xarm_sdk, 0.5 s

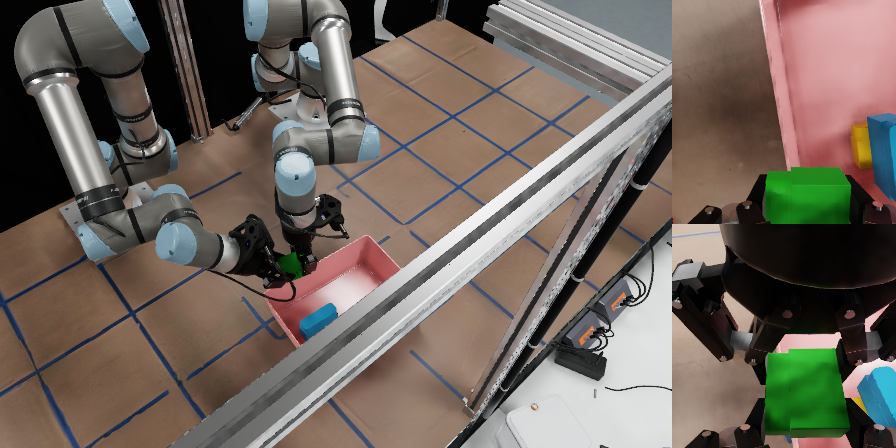R 544 -165 159, 18 68 -71, 97 -25 1, 56. L 553 -128 156, -1 0 -100, 97 -25 -1, 56. Camera 1143 -543 1172, -48 42 -77, 65 76 1
right.set_servo_cartesian([544.3, -165.2, 159.3, 179.6, -44.9, 75.7])
right.set_gripper_position(545)
left.set_servo_cartesian([553.1, -128.3, 155.5, -179.6, -0.1, 75.5])
left.set_gripper_position(542)

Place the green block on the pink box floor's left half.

right.set_servo_cartesian([543.0, -169.8, 160.6, 179.4, -45.0, 75.8])
right.set_gripper_position(733)
left.set_servo_cartesian([552.9, -127.8, 156.0, -179.5, -0.2, 75.5])
left.set_gripper_position(348)
